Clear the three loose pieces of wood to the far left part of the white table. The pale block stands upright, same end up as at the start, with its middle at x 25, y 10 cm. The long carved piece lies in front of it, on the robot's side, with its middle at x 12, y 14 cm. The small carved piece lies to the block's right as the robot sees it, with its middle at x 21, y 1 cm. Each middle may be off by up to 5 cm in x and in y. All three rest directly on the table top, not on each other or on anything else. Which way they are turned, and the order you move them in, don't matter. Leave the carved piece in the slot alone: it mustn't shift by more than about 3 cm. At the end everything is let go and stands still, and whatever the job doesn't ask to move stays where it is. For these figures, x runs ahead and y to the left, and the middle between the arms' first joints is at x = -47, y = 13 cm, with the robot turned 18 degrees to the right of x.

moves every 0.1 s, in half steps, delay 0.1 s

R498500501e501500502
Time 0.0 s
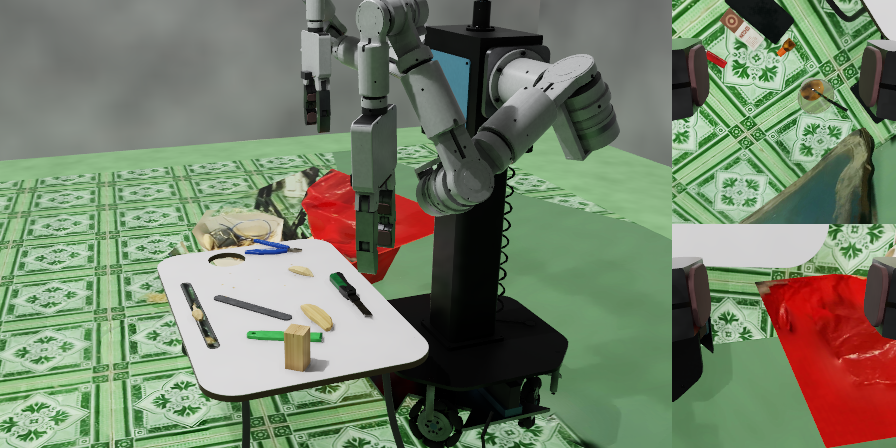C520 R490627830500600500467500594101e502562897 L525638592503600505537494593102e563596575

R493500499e504500503
R488500502e508498507
R480500506498496501500e515498510
R475502509496494500500e518500513
R472504512496496500500e523502517
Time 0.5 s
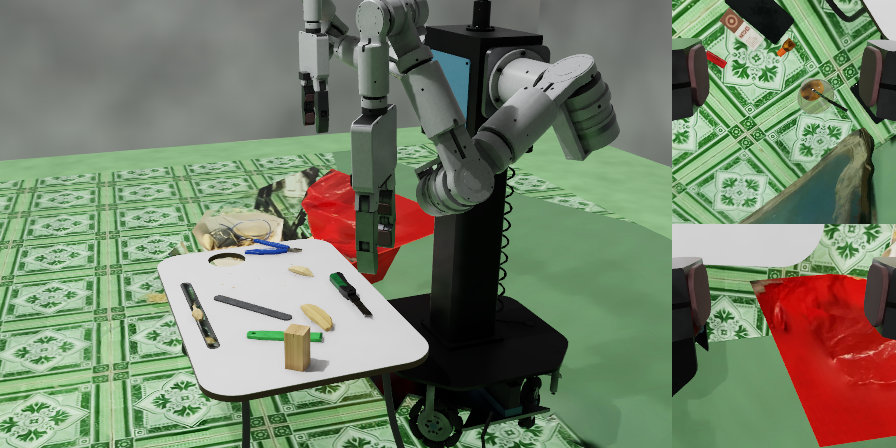C520 R488628833502600500464501593101e504562899 L525638592503600505537494593102e563596575

R470508516496496500500e525502518
R467510519494494501500e528506519
R466514522494494501500e529510521
R465518523493492499500e529512521
R466522525490490498500e531518520
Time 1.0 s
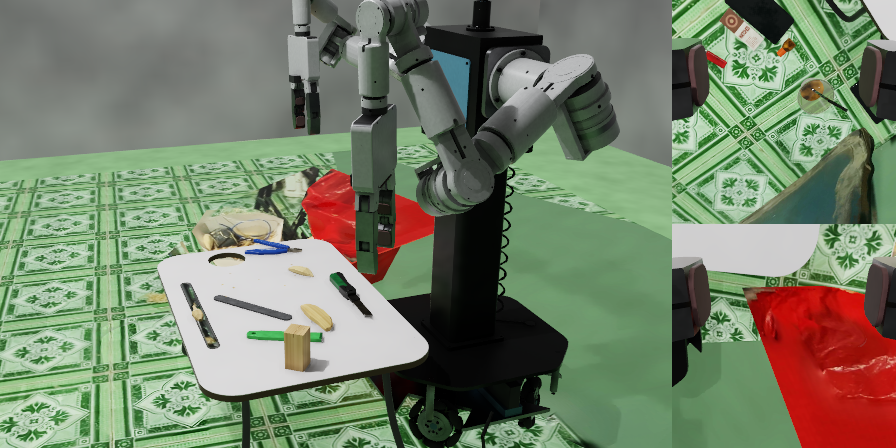C520 R480632839503600495458506591101e512565904 L525638592503600505537494593102e563596575

R466530525488488499500e532524522
R466536525487486500500e531530520
R468542521486486498500e527536517
R473552517485484497500e523538513
R477560512483478498500e520546512
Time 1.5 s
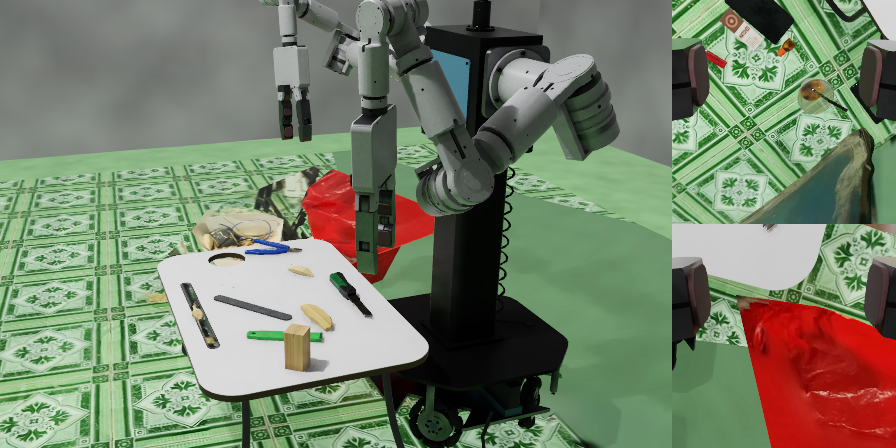C520 R472643845508598483446518582101e519573908 L525638592503600505537494593102e563596575

R481568503481476499500e515554508
R482572491480474501500e505564502
R482576471477468503500e500568496
R489578463479466502500e494564489
R495580451477464503500e487562484
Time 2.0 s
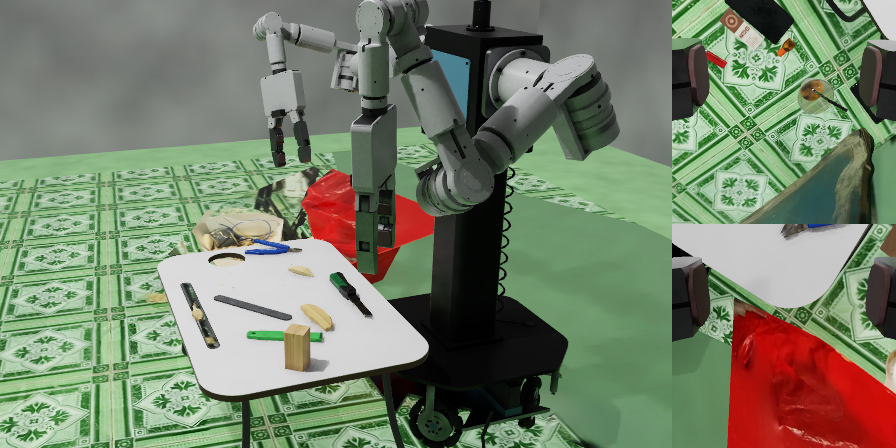C520 R470665842516594469426532559101e520588908 L525638592503600505537494593102e563596575

R497580438475460504500e483562480
R503580428478456505500e474560473
R504574417477454508500e469558467
R506568409478454509500e466554461
R509562405479452511500e462550457
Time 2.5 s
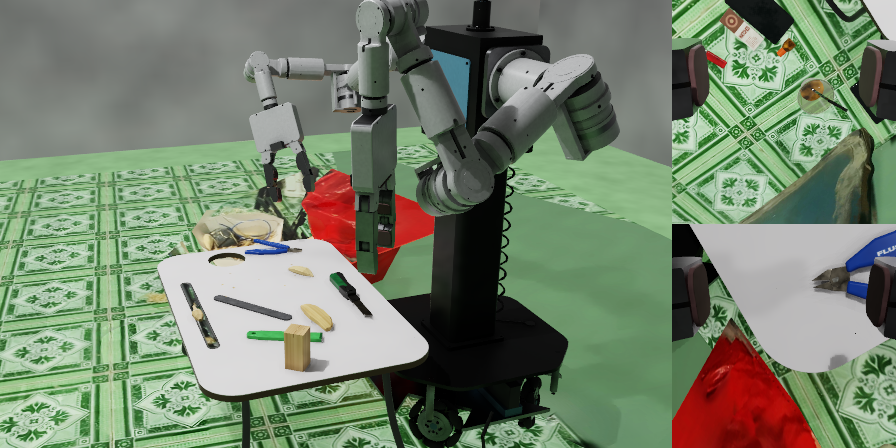C520 R472686822527587459408536515101e514603901 L525638592503600505537494593102e563596575

R512556403479450511500e458544454
R518552400480450513500e456538451
R516544406481452515500e458530450
R516538410482452514500e455526449
R515532416484454513500e454518447
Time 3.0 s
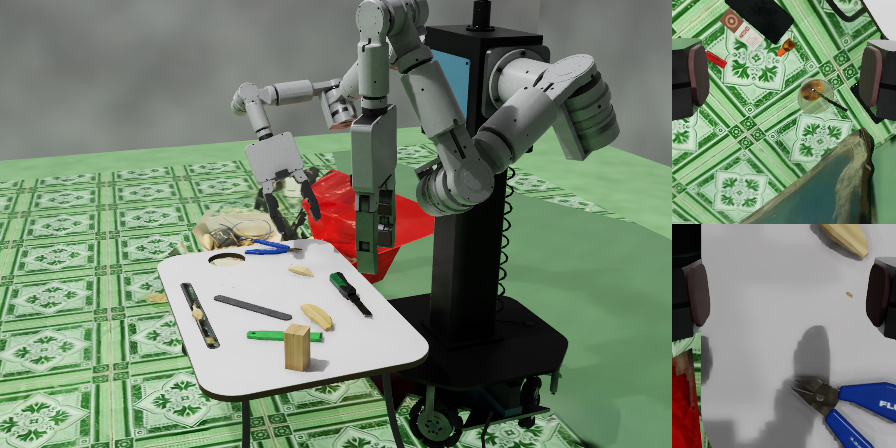C520 R478700798538583459410524464101e503613888 L525638592503600505537494593102e563596575

R516528422485456515500e457514448
R514524432487458514500e464510453
R510518441489462513500e465504455
R505514450490468512500e472502463
R505512459492472511500e477500469
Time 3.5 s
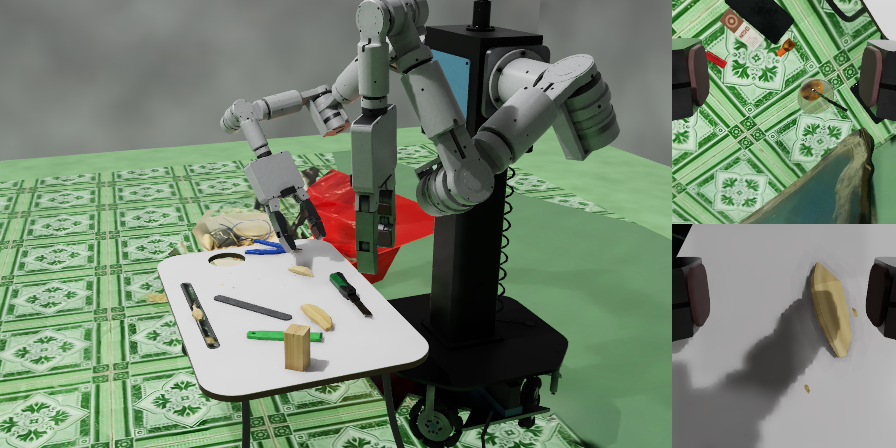C520 R483707781544583465428509431101e493616876 L525638592503600505537494593102e563596575

R506510468493478508500e483500477
R500506478495486507500e489500483
R495504487497492506500e494500492
R493500495e496498497
R492498497
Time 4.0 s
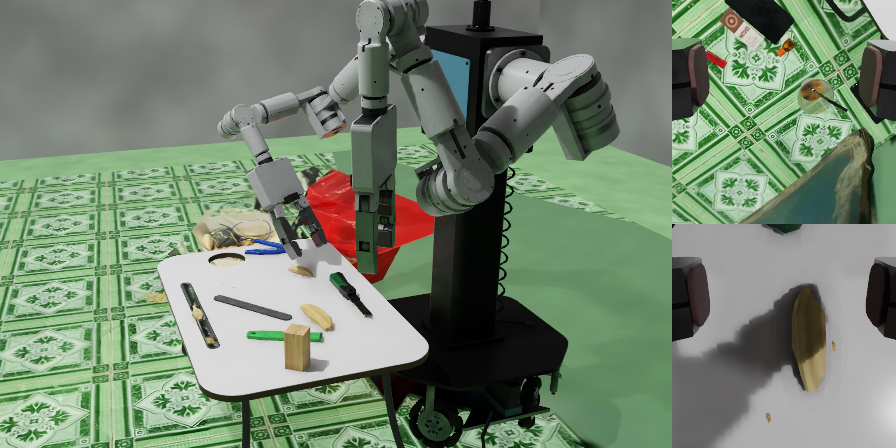C520 R485709776544584468437504422101e490616871 L525638592503600505537494593102e563596575

R492498497
R493500499
R493500499
R492498497
R492498497
R492498497
R493500499
R493500499
R495500498
R495498498
R496498500
R496500500
R495500498
R495500498
hold
R491508496500500500460
R485518490500500500460
R491512491500502500495
R494512492
R489520492500500500509
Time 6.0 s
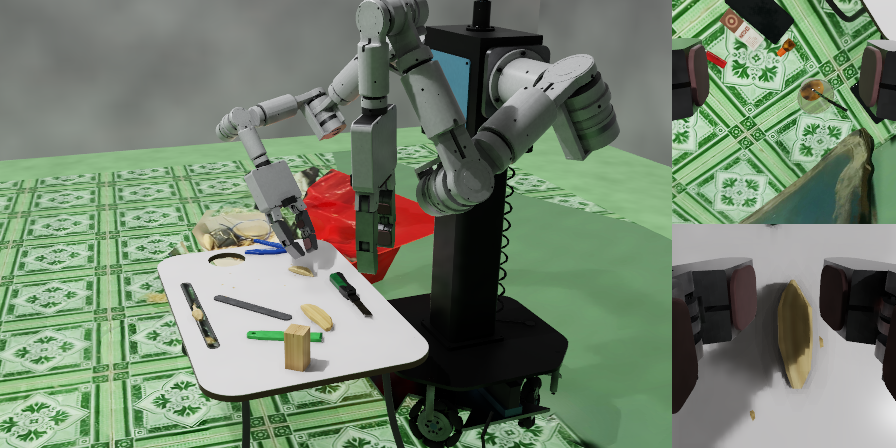C520 R482712774544584467437503423058e489617869 L525638592503600505537494593102e563596575

R493512495
R495514496
R494524497500500500506
R496516497500500500505
R499516498
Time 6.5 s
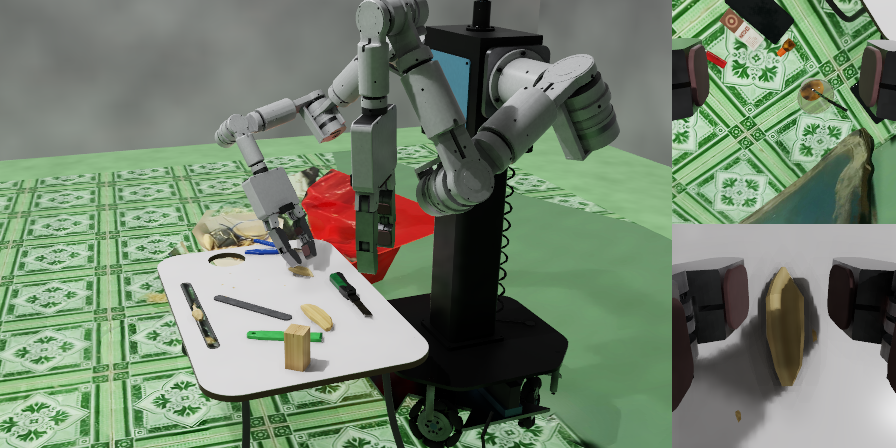C520 R481716773544584468437503423054e489619866 L525638592503600505537494593102e563596575

R499524498
R500514500500500500506
R500516500
R497524499
R499516498
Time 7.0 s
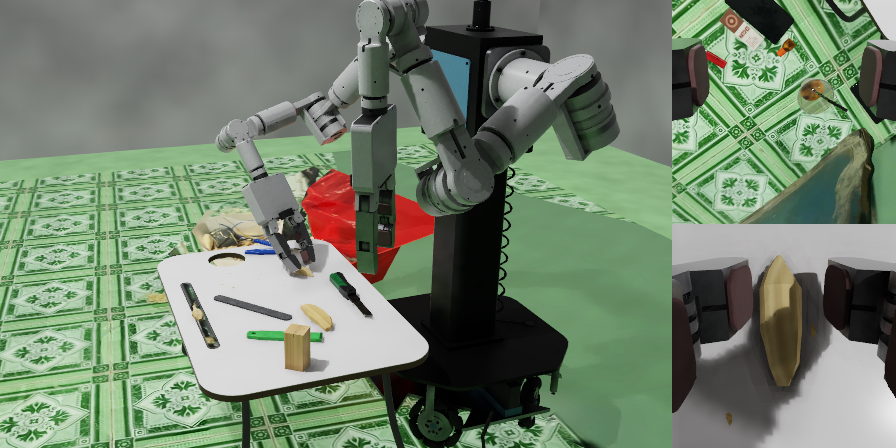C520 R480721773544584468437503422052e489620865 L525638592503600505537494593102e563596575

R500510500500500500506
R498510501
R498506501500500500477
R499504498498500501480
R499502498498500501508
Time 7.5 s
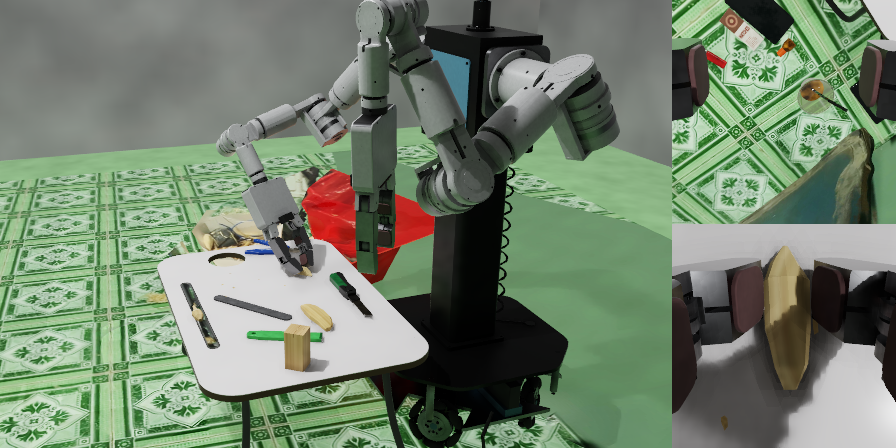C520 R480724773544584467437503422036e489621865 L525638592503600505537494593102e563596575

hold
hold
hold
R498490501500500500506
R500478500500500500505
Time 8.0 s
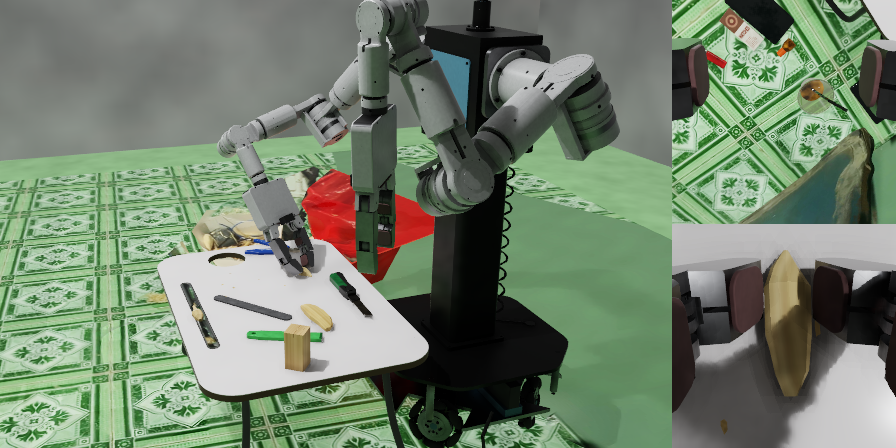C520 R481724773544584468437503422032e489621865 L525638592503600505537494593102e563596575

R498474501
R498474501
R498476501
R498476501
R497474499
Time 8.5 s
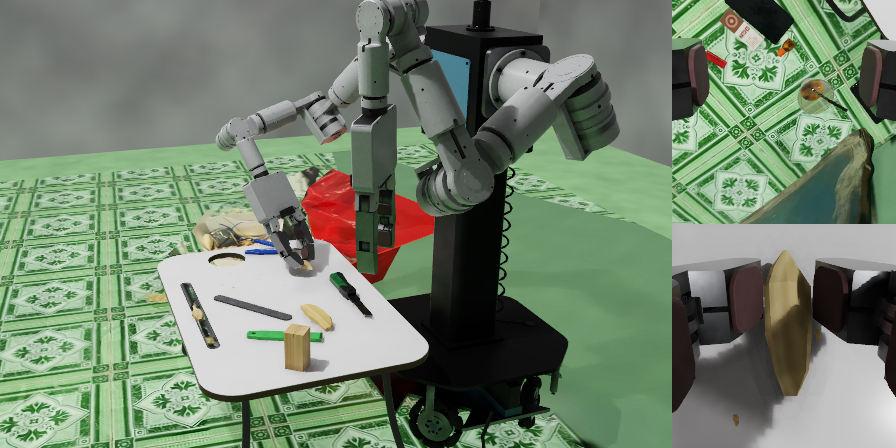C520 R481717773544584468437503422032e489619866 L525638592503600505537494593102e563596575

R497474499
R498476501
R500476500
R500486500
R498496501
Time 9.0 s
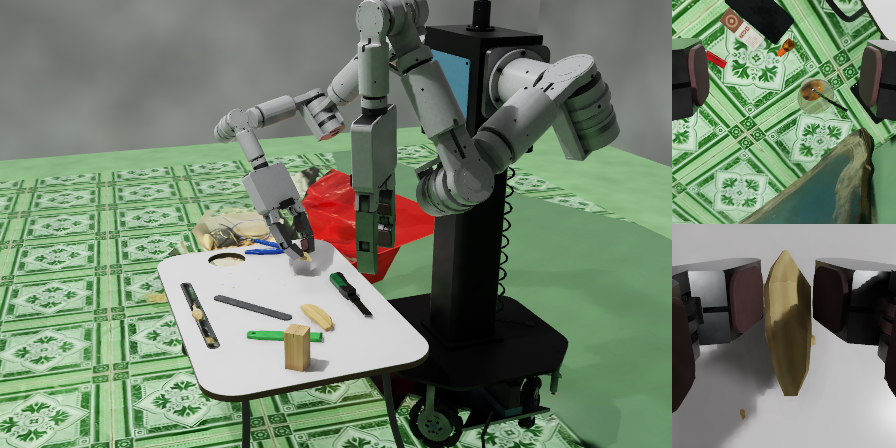C520 R481711773544584468437503422032e488617867 L525638592503600505537494593102e563596575

hold
hold
R497500495502502499500e498502496
R490504481504508500500e496506484
R480506458506514503500e494512471
R473508440509518504500e490516460
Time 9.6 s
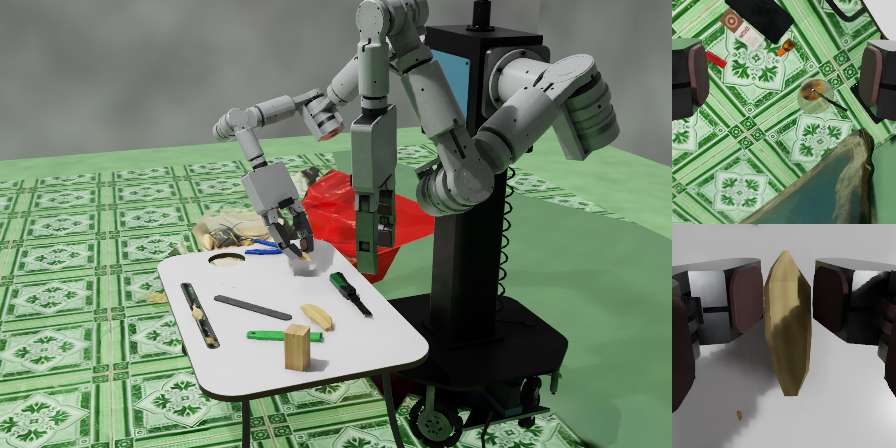C520 R479712770542585468432506427032e487618863 L525638592503600505537494593102e563596575

R464506422509524504500e487518446
R458500407507528505500e487520437
R457496396507532505500e487518428
R454488386505534506500e487514423
R455480384504534507500e488510421
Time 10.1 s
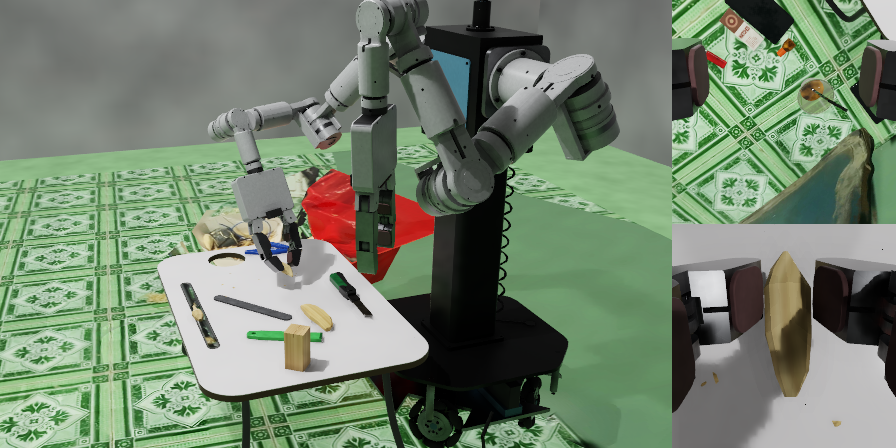C520 R467712745527590466414507450032e484622847 L525638592503600505537494593102e563596575

R459474384503534505500e490508420
R462470389500530504500e493504422
R465466399497528504500e496500432
R474468416497524504500e498500445
R484474436497518504500e498498458
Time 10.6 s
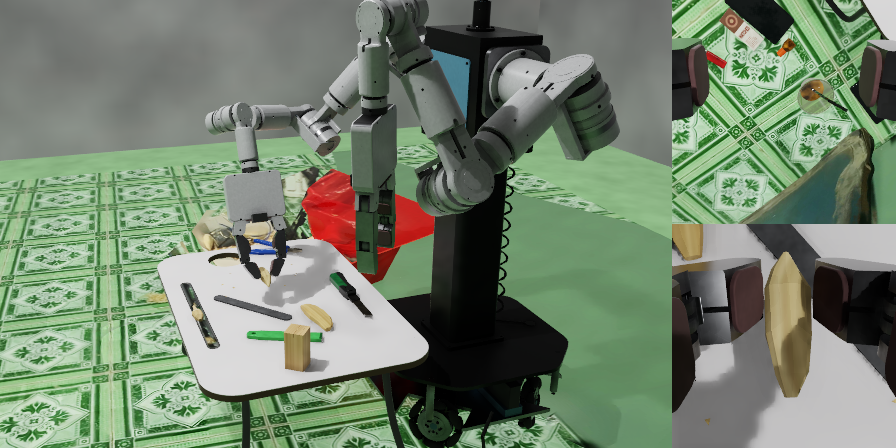C520 R456706718512591461403504477032e482624830 L525638592503600505537494593102e563596575

R491484462498510501500e499498476
R497494486e499498489
R500498496
R500498500
hold
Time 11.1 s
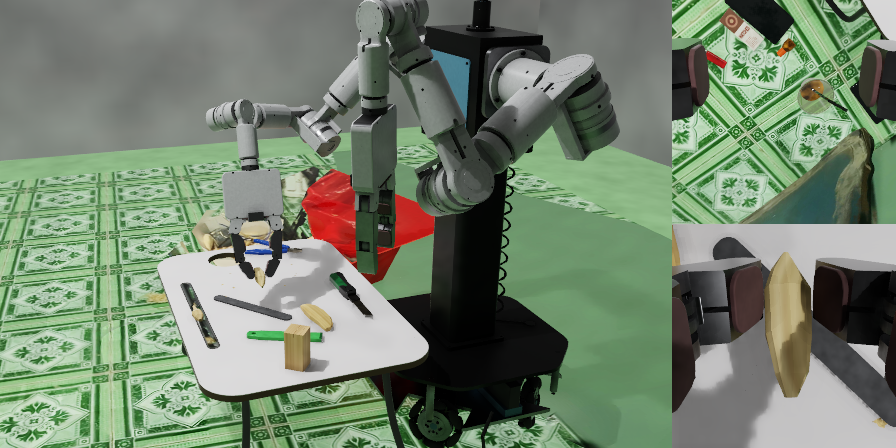C520 R455703713510591460402503482032e483624822 L525638592503600505537494593102e563596575

hold
R488506481498506501500e502502487
R461516430496522502500e509506452
R439528371492538502500e517508408
R438532329489546501500e530506376
R457532310487546500500e540498357
R487524308487540500500e550490359
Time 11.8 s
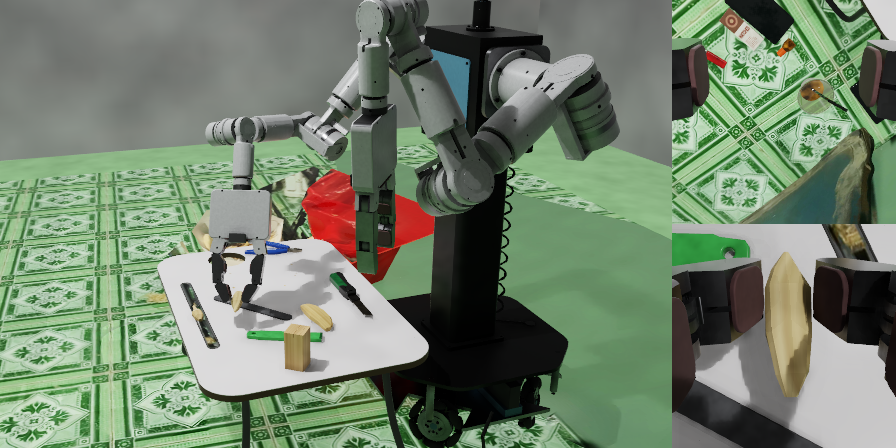C520 R439711679492588453402500518032e488624803 L525638592503600505537494593102e563596575

R513514326487532500500e552480371
R532504359489522501500e546480402
R533500413493510499500e531484439
R515500468e513494477
R503500494
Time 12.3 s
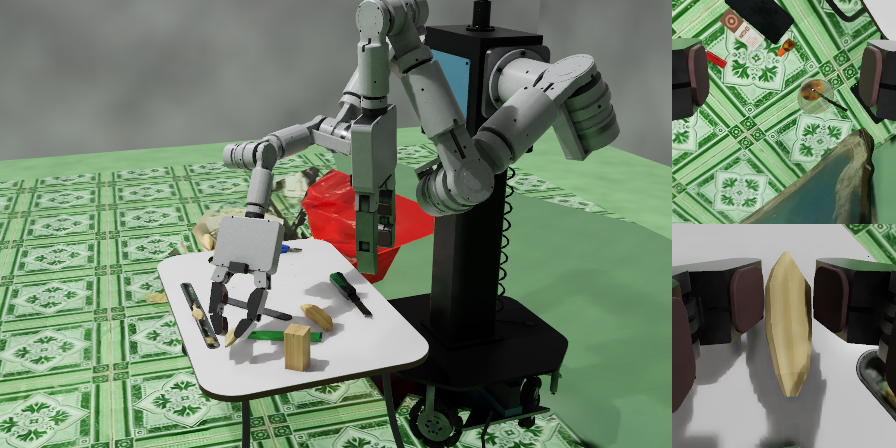C520 R444713648483584448407503535032e497621779 L525638592503600505537494593102e563596575

hold
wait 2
R500508500
R500518500
R500522500
R500522500e480482506
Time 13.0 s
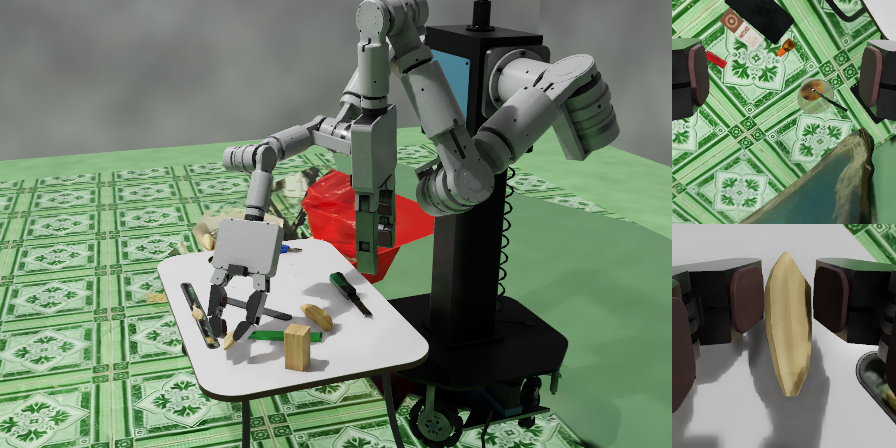C520 R443715649482583448407502536032e497621779 L525638592503600505537494593102e563596575

R502522499e474478507
R497526506
R497524504
R500522500
R502518499e486480498
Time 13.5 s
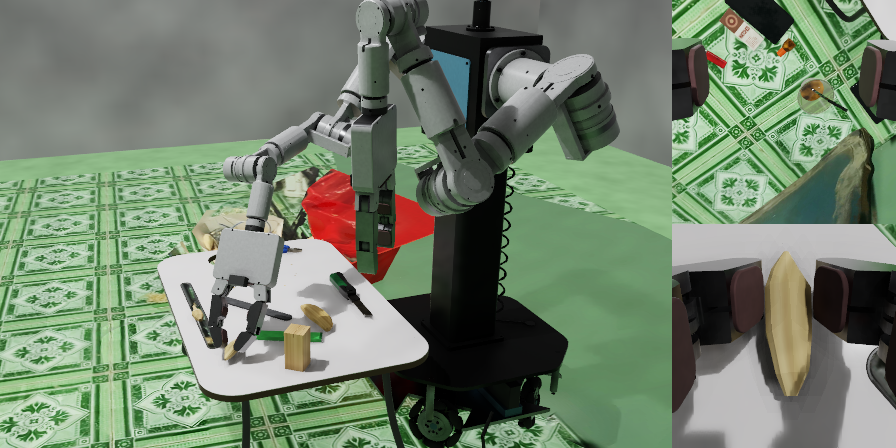C520 R443722649482584448407502535032e494618780 L525638592503600505537494593102e563596575

R502512499e480476501
R494506505504500503527
R497500504501500502527
R502496499500500500506
R500498500e486482503
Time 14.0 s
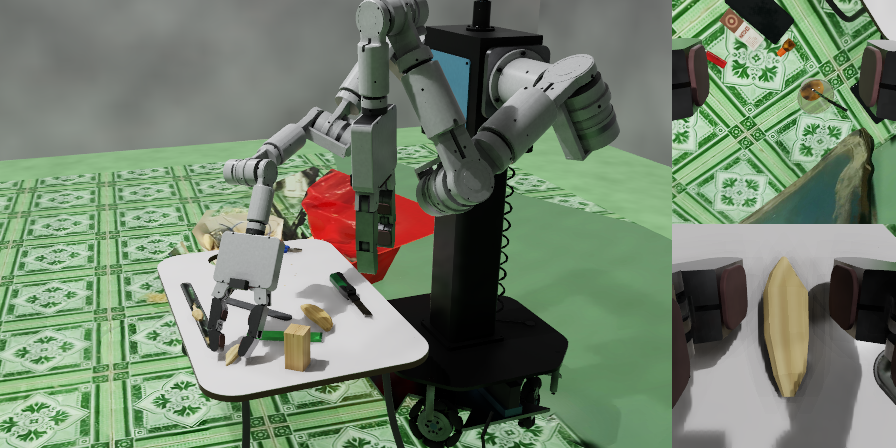C520 R443723648482583448407502536057e492615780 L525638592503600505537494593102e563596575

R499486498e480480506
R495476503
R496472502500500500540
R500474500498500501540
R500474500498500501523
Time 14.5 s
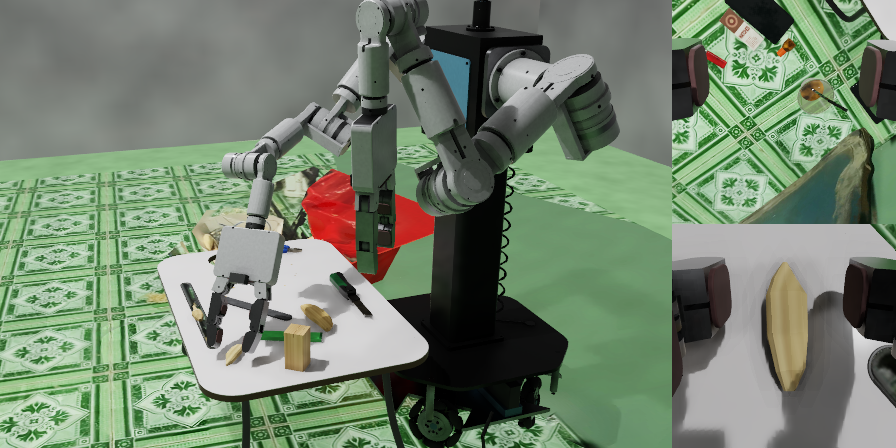C520 R443717648482583448407503536093e489613781 L525638592503600505537494593102e563596575

R498474501500500500511e489486506
R497474499e489484501
R497472499
R500484500
R498496501
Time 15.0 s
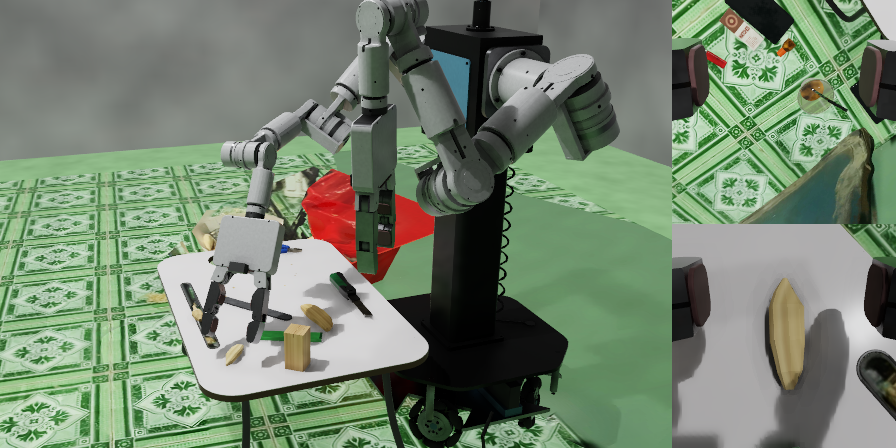C520 R443712648482584448407502536101e487611783 L525638592503600505537494593102e563596575

hold
hold
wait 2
R490494516502500499500e491496509
R468476560504502495500e471492540
R444452613506506490500e450484581
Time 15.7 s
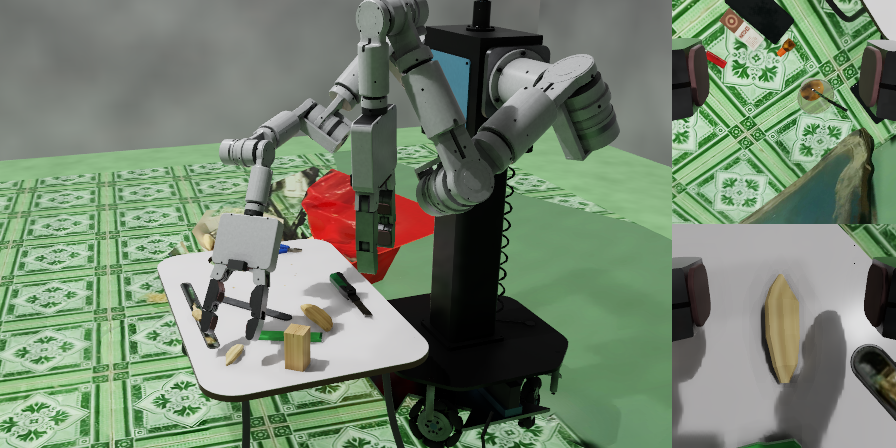C520 R441710654484585450407504536101e484609790 L525638592503600505537494593102e563596575

R438430657510506488500e438472614
R449412687512502489500e438460632
R471402694512500489500e447452641
R491408685513498491500e462450630
R505424651511496494500e477456607
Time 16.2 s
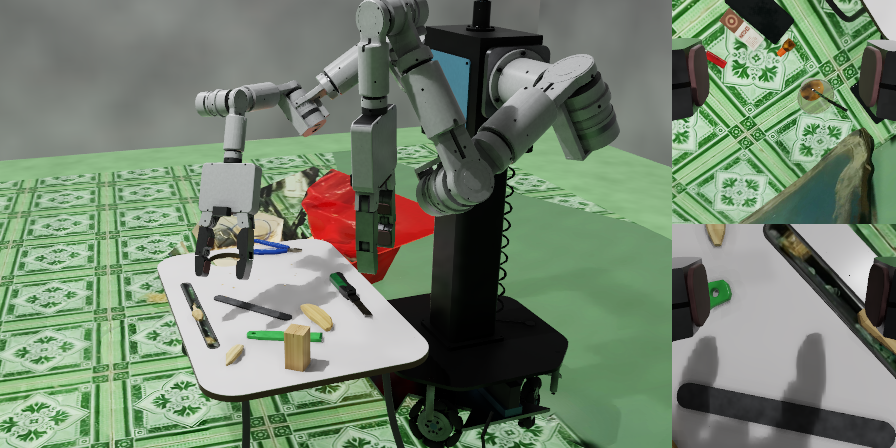C520 R434688701494591460408511538101e471601816 L525638592503600505537494593102e563596575

R505454597505498497500e489472569
R502482538e496490527
R497498508
hold
hold
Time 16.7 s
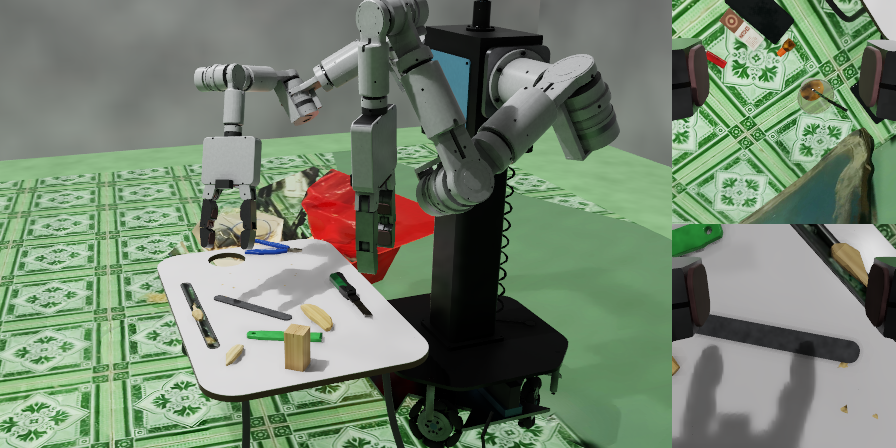C520 R434681713495592462408511538101e469596829 L525638592503600505537494593102e563598576

hold
L492510506e499506503
L471536526501496502500e498522510
L446568548500492504500e499540519
L427600568501490506500e501558529
L413622584500490509500e503570537
L406636597499494512500e507578544
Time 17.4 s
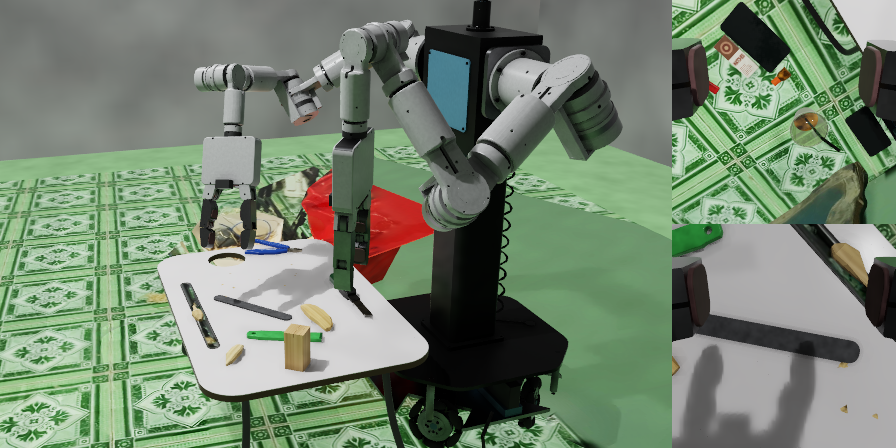C520 R434681713495592462408511538101e469596829 L508658606496600505530496595102e564608582

L411638605499498516500e512582548
L416632612501502520500e519582549
L430616616503506519500e521572548
L446592607502506517500e519560544
L462562587503506514500e516544535
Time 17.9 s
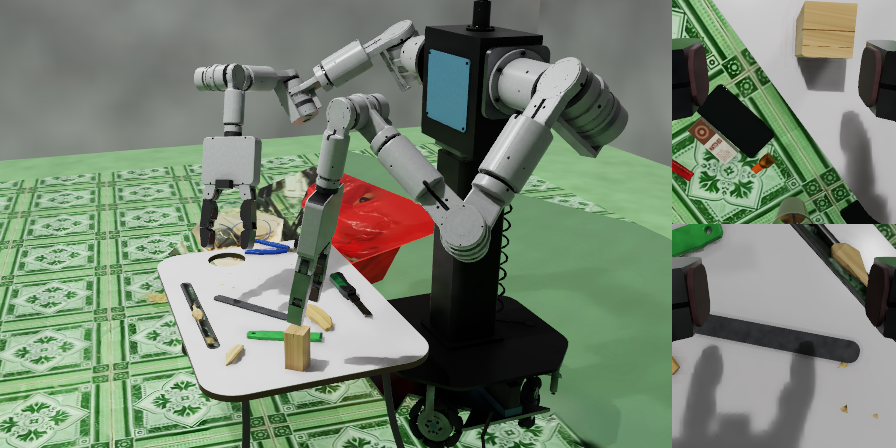C520 R434681713495592462408511538101e469596829 L485689635478597506531501595102e567625592

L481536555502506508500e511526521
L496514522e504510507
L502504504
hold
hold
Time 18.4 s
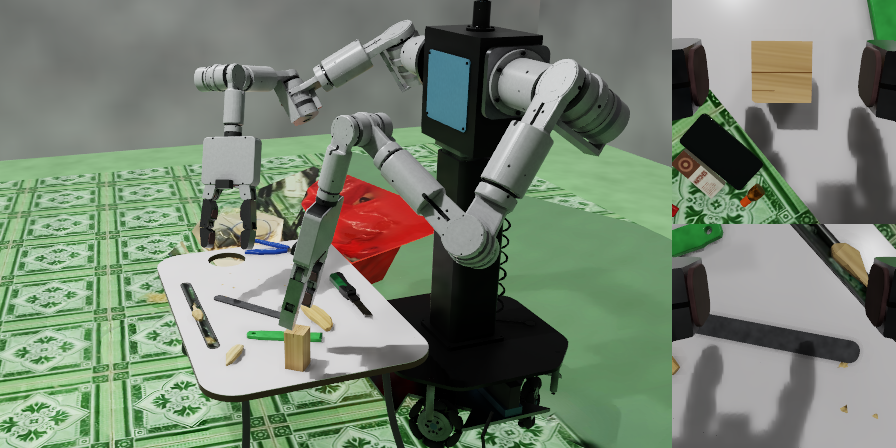C520 R434681713495592462408511538101e469596829 L483694642475597508534501594102e569631596

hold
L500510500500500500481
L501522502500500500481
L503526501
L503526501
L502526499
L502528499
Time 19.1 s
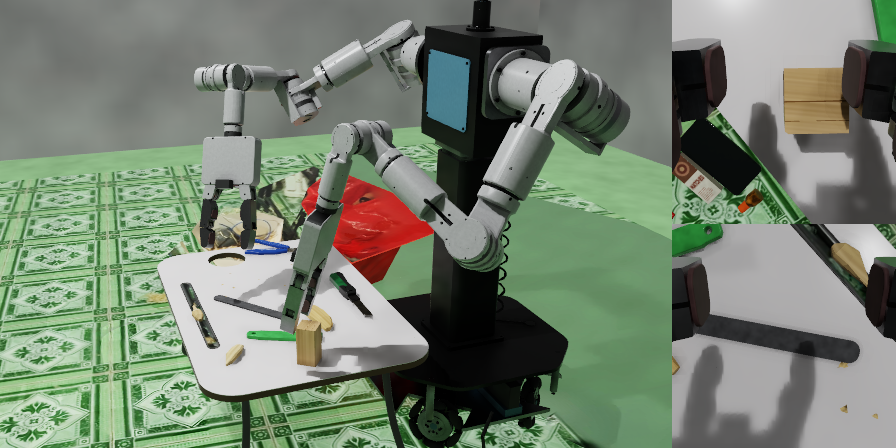C520 R434681713495592462408511538101e469596829 L482700643475596508533501594083e571633597

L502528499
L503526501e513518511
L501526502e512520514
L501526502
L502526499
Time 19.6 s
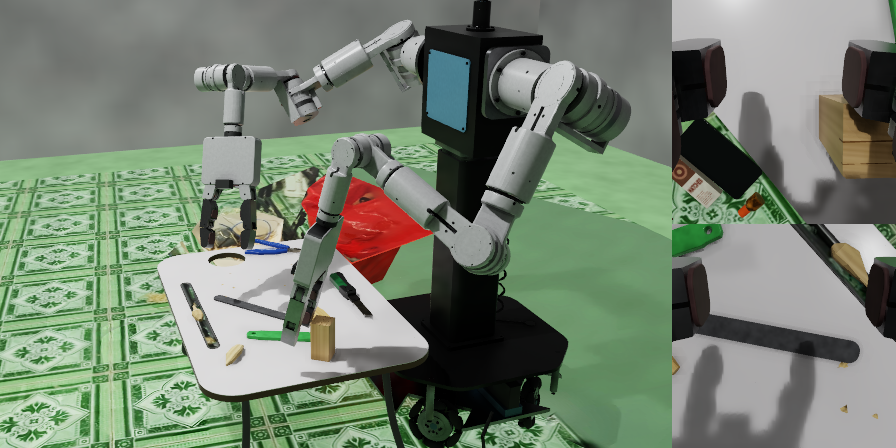C520 R434681713495592462408511538101e469596829 L483707642475596508533501594083e574637598

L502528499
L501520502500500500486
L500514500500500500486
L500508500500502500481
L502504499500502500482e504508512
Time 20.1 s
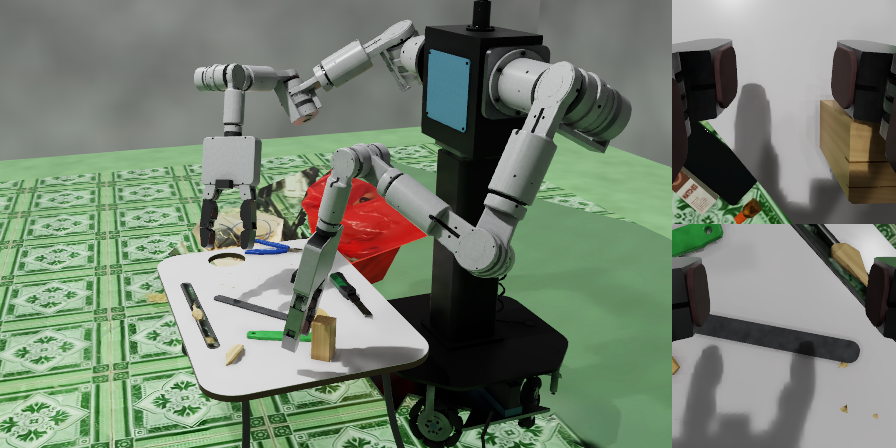C520 R434681713495592462408511538101e469596829 L482711642475596508534501594054e576638598

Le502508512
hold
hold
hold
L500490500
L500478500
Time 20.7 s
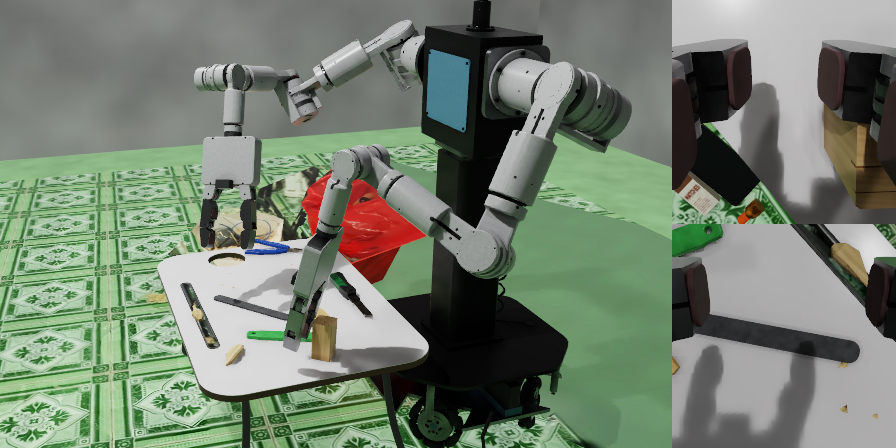C520 R434681713495592462408511538101e469596829 L483712642475597508534501594052e576639599

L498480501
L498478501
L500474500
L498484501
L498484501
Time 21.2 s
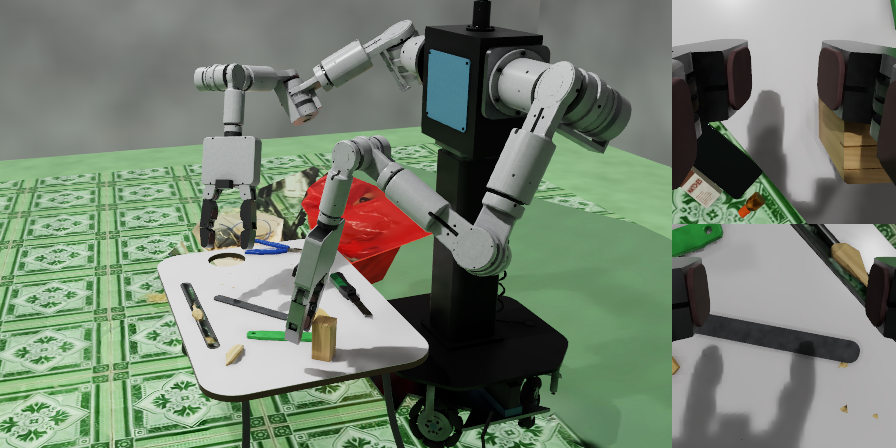C520 R434681713495592462408511538101e469596829 L483707642475597508535501594052e575638599

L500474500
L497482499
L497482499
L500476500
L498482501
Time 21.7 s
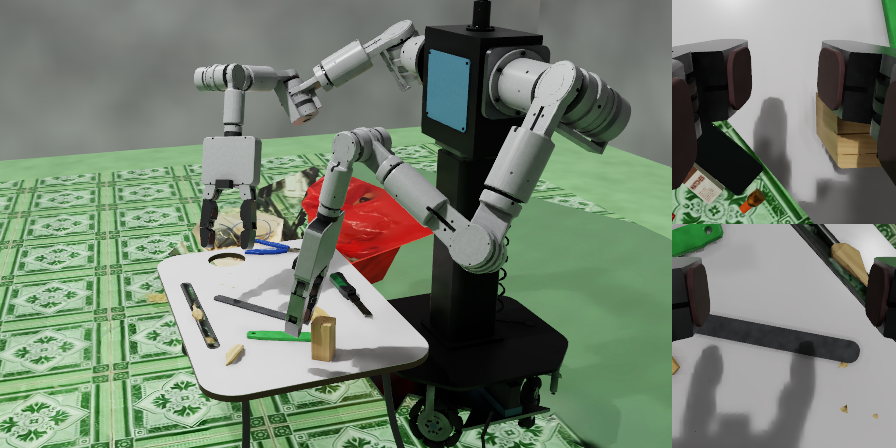C520 R434681713495592462408511538101e469596829 L483701642475597508534501594052e573636599

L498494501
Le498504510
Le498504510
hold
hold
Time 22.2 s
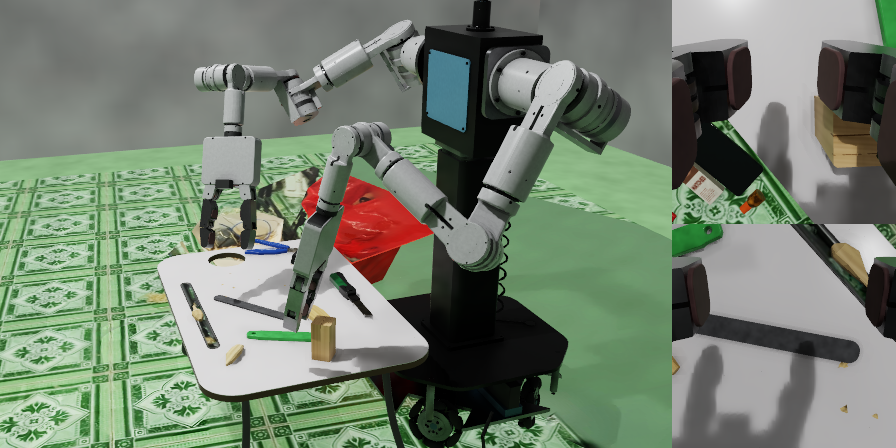C520 R434681713495592462408511538101e469596829 L483699642475596508534501594052e572636600

hold
L504490503499498498540
L507480505498496496540
L513480511500496496521
L515482515501498497509
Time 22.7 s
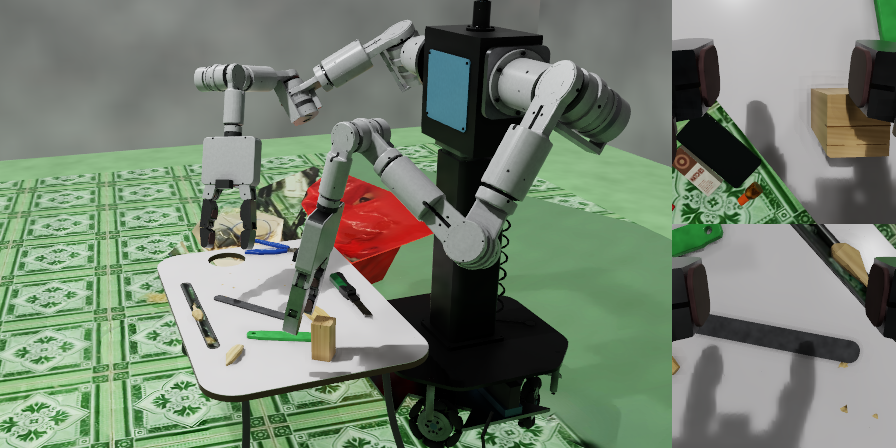C520 R434681713495592462408511538101e469596829 L485697643477597507532501595097e570635602

L516488514499498498500
L517492516499496498500
L510496511
L510496511499500498500
L515496512499498498500
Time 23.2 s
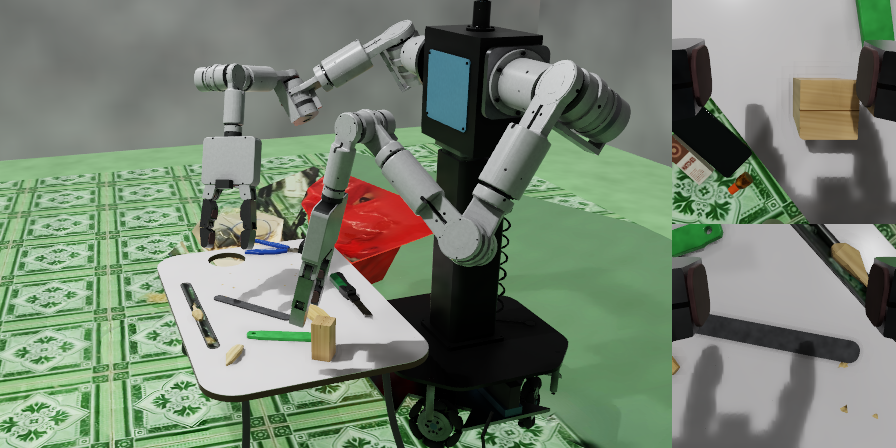C520 R434681713495592462408511538101e469596829 L489695646479598506530501595101e568635605

L513498511
L509498509499498498500
L512500510e497508524
L510498511e500510525
L509500509501500497500
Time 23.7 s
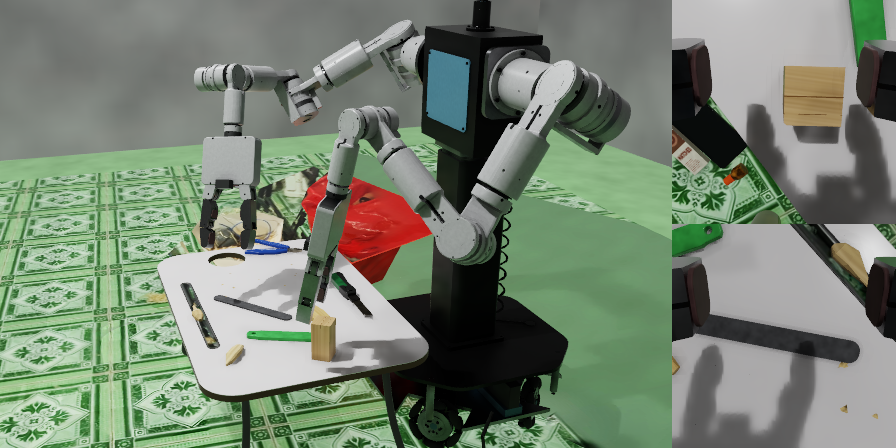C520 R434681713495592462408511538101e469596829 L492694649480598505528501596101e568636608

L508500507
L506500508499498498500
L508500507
L505500506
L505500504
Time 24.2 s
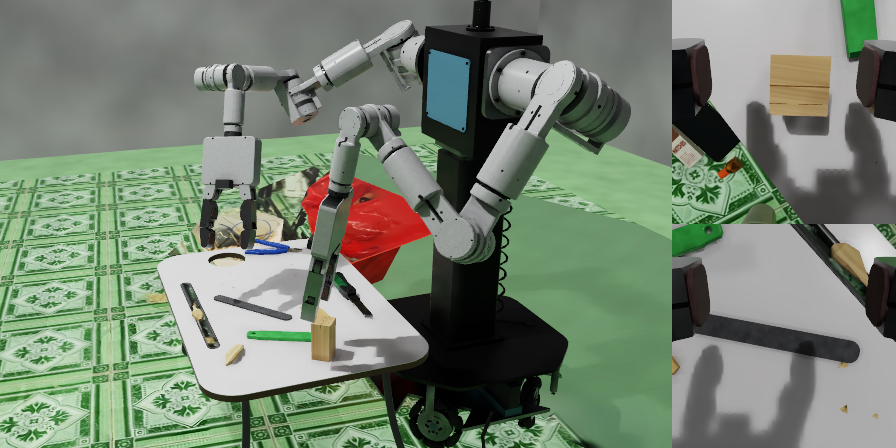C520 R434681713495592462408511538101e469596829 L494694651481598504528501596101e568637611

L506500503500498500500e502508517
L505500504e501508520
L504500507
L505500504
L504500503499500498500
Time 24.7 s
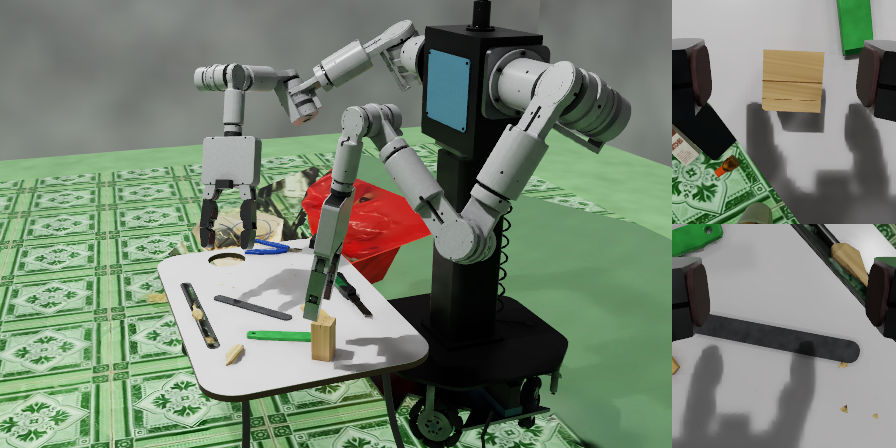C520 R434681713495592462408511538101e469596829 L495694652481598504527501596101e568638613

L504500503
L502500504
L502500504
L504500503502498499500
L504500503
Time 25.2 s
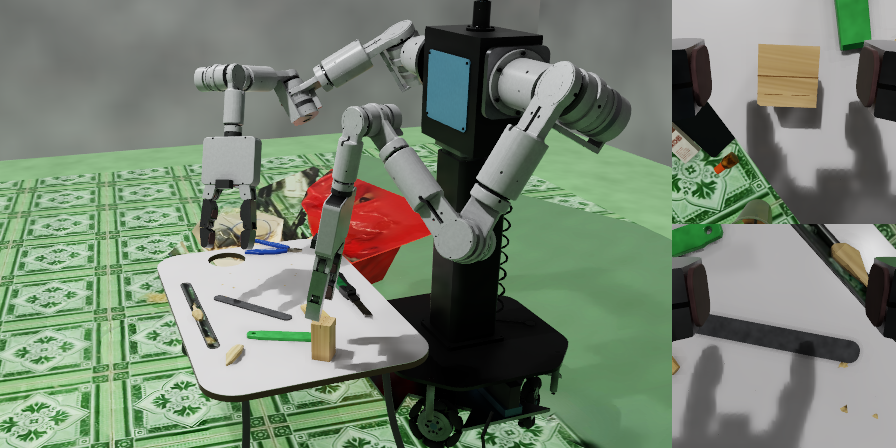C520 R434681713495592462408511538101e469596829 L496694652482598504527501596101e568638614

L504502503
L505500504
L504500503
L504500503
Le498502513
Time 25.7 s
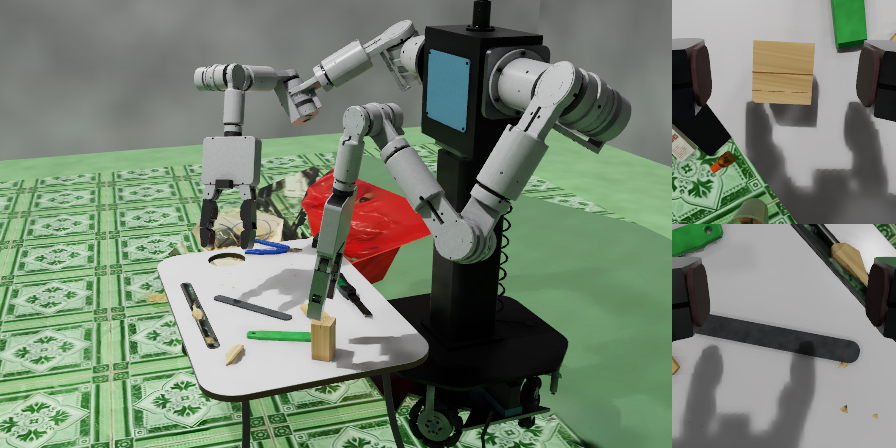C520 R434681713495592462408511538101e469596829 L497694653482598504526500596101e568639615

Le498502513
hold
hold
hold
L502512499499502498482
L504522498499506498482
